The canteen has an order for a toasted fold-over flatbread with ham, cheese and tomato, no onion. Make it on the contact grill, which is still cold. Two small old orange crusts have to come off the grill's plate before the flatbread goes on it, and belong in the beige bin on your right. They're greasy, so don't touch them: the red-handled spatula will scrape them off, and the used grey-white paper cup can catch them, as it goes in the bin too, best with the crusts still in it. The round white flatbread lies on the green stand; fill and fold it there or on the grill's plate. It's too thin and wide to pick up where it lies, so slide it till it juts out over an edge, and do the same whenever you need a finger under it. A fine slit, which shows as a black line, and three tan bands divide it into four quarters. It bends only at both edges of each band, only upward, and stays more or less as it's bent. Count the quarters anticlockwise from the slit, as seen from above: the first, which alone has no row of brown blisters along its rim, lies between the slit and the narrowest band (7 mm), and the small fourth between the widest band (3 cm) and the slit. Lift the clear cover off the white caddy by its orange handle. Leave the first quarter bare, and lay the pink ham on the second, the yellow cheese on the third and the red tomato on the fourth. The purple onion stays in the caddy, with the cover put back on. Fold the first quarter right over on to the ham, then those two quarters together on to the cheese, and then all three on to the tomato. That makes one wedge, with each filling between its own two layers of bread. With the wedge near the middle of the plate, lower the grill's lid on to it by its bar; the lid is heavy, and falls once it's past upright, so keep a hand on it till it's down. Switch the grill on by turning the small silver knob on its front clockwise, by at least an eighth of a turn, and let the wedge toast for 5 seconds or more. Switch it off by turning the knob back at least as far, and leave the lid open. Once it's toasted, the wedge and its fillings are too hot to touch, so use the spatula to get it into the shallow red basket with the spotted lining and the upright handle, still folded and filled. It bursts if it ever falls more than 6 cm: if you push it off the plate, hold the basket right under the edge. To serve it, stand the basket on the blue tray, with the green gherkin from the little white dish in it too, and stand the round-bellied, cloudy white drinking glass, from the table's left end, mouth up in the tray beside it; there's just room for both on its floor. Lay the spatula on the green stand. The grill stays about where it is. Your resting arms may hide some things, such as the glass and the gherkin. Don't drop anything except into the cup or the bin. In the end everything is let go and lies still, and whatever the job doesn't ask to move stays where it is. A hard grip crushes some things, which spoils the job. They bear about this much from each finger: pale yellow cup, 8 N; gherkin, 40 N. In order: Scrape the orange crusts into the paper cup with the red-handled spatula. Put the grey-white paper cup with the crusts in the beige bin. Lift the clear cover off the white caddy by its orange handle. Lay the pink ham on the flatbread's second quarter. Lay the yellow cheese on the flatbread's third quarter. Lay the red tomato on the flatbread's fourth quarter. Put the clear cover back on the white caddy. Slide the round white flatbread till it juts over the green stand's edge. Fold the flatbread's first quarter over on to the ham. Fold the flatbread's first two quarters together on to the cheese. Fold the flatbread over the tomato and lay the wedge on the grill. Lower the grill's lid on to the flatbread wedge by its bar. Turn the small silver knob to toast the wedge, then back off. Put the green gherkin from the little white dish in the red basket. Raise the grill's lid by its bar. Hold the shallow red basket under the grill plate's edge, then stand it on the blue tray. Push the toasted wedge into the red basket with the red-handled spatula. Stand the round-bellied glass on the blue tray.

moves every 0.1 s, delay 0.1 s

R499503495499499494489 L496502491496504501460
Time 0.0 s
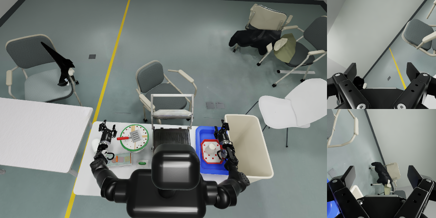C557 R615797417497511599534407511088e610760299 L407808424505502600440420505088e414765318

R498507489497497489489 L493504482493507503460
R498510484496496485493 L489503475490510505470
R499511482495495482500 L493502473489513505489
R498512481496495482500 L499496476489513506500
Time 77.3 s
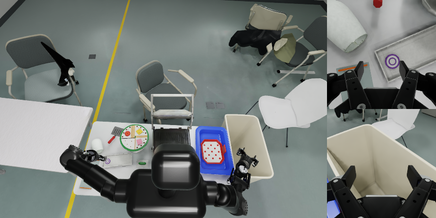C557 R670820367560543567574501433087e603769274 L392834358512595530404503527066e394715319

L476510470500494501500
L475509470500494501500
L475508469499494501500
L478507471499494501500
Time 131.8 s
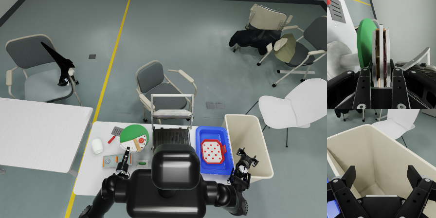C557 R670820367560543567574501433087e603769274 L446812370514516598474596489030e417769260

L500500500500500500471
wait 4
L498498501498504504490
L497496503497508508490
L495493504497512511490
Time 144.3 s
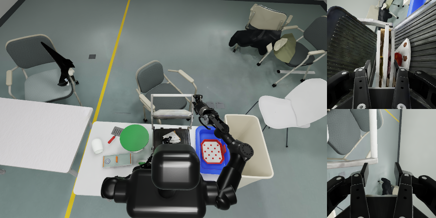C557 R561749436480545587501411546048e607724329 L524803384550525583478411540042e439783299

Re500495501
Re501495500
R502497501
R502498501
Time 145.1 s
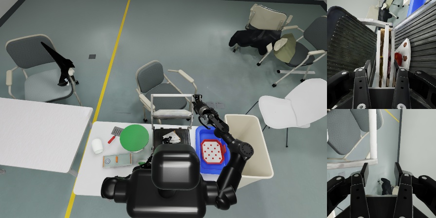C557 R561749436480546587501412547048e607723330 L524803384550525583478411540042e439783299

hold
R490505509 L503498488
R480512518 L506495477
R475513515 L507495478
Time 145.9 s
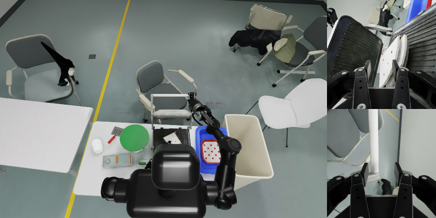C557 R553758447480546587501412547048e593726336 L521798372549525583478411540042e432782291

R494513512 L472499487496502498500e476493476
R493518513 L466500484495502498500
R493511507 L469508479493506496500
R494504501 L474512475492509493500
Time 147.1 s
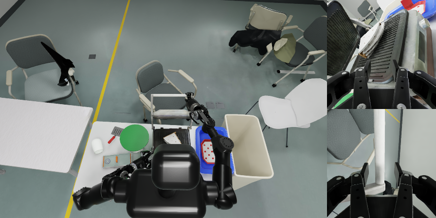C557 R552763451480545587501411547048e586728338 L493808355575539554478439576042e402763282

L474525491484507501500
L474526491485506502500
L482518494490504502500
L483517495490502502500
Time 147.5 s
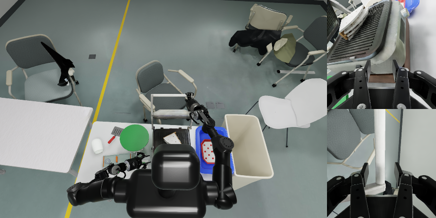C557 R552763451480545587501412547048e586728338 L484818352577550539485456588042e397758286

L480523492487502502500
L480521493489501502500
L480521495488500502500
L478523495486500503500
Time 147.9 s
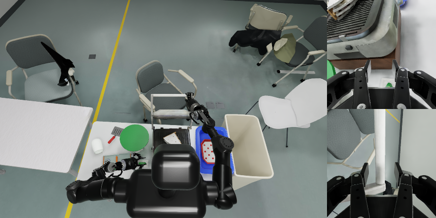C557 R552763451480545587501412547048e586728338 L475826349576559528486472595042e396757289

L481518498489500503500e496493516
L484514501490499502500e496492518
L483510507492498503500
L486509505493498503500
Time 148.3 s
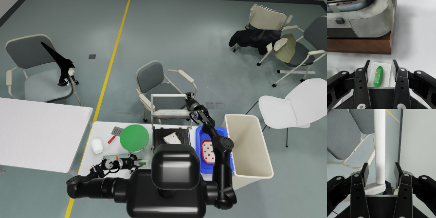C557 R552763451480545587501412547048e586728338 L468833350573566520485487598042e395755294

L490508502493499501500
L494506500495500501500e498493514
L497504502496500501500e497491516
L493500508498499501500
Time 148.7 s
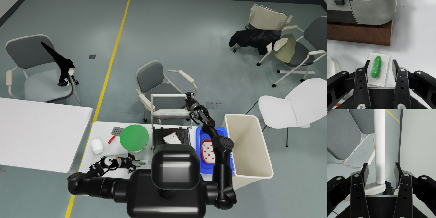C557 R552763451480545587501412547048e586728338 L465836350571569515483495598042e395754298

L494501506498499501500
L496504500497500501500
L497503500497500500500e499494511
L498503499496500500500e499492513
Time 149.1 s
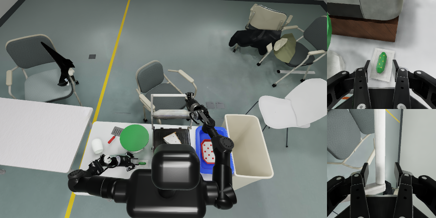C557 R552763451480545587501412547048e586728338 L463838350570570513482500598042e395753301

L495500507499499501500
L497499504
L499500500
L501500499
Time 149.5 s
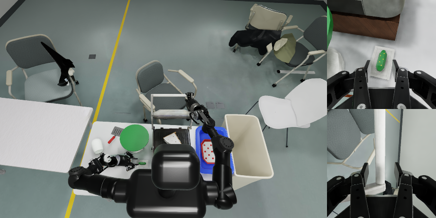C557 R552763451480545587501412547048e586728338 L461838352569571514481500598042e395751304

L501500498
L501500498
L502500498
L502500498
L501500498
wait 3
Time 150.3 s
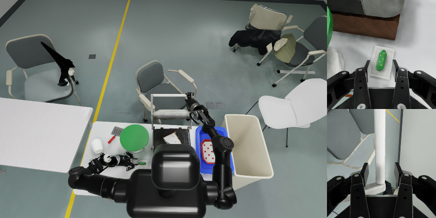C557 R552763451480545587501412547048e585728339 L461838352569571513481500598042e395751304

hold
R498503505
R498506509
R494505508
R494502504
R494501503
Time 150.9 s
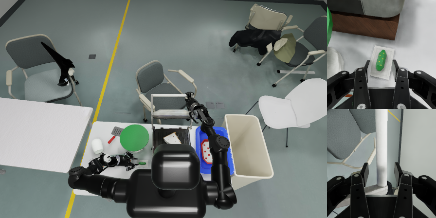C557 R552766454480546587501412547048e580728340 L461838352569571513481500598042e395751304

R495501505
R495502506
R494502506
R494502505
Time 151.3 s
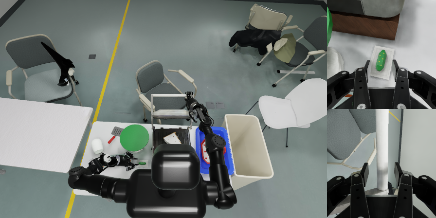C557 R552767456480546587501412547048e574728340 L461838352569571513481500598042e395751304

R494500502501499500460
R494499500501499500460
R498499500500500500466
R501500500500500500481
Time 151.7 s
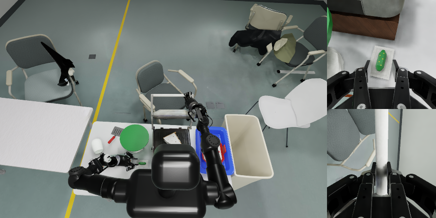C557 R550767457479545587501411546020e569727341 L461838352569571513481500598042e395751304

R501500500500500500481
R501500500500500500481
hold
hold
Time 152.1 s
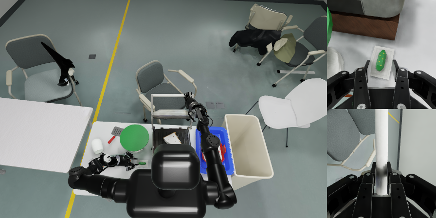C557 R550767457479545587501411546020e571727340 L461838352569571513481500598042e395751304

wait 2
R501499499501500500490
R500497497502500500490
R500496496503499500490
R500495496503499500490
R500493492504498501490
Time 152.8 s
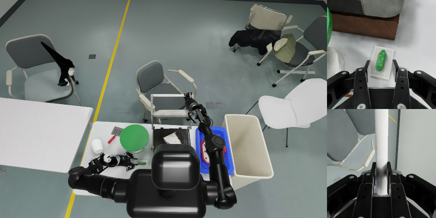C557 R550766455479542588501410543020e578729339 L461838352569571513481500598042e395751304

R500490489505498501490
R500488484506498501490
R500486481507498501490
R501484475508496502490
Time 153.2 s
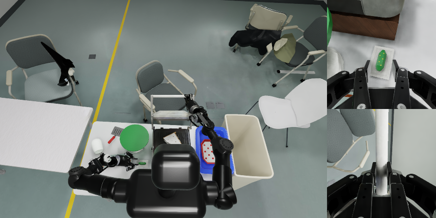C557 R550762450477534591500406535020e590732336 L461838352569571513481500598042e395751304

R501483471509496502490
R501484467510495502490
R500485465510495502490
R500490474507496501490
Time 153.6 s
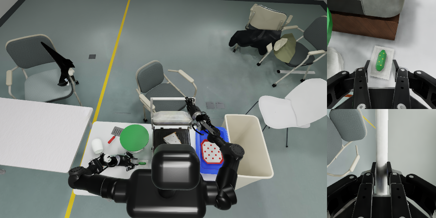C557 R550755438470520593501402522020e603735329 L461838352569571513481500598042e395751304

R500492473506495501490
R500491466507493502490
R500494472505495501490
R500496472505495501490
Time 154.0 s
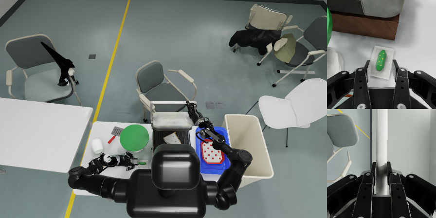C557 R550752428463512592501401513020e612737321 L461838352569571513481500598042e395751304

R500496465507493501490
R500498471505494501490
R500500471504495500490
R500501465505495500490
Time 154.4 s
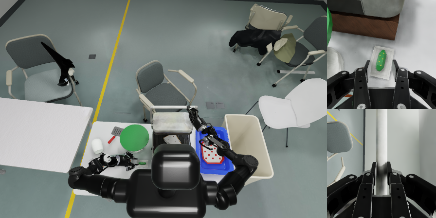C557 R550750417456503590501400504020e618737314 L461838352569571513481500598042e395751304

R499502471504496500490
R499504471503495500490
R499506464504494500490
R499506471503496500490
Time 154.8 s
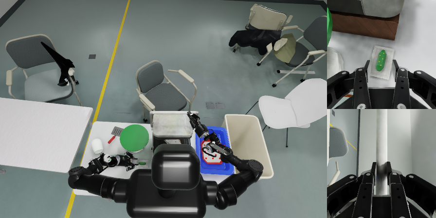C557 R550751405450496586500400496020e622737307 L461838352569571513481500598042e395751304

R499509471502496500490
R499512465503495500490
R499511472501496500490
R499514473
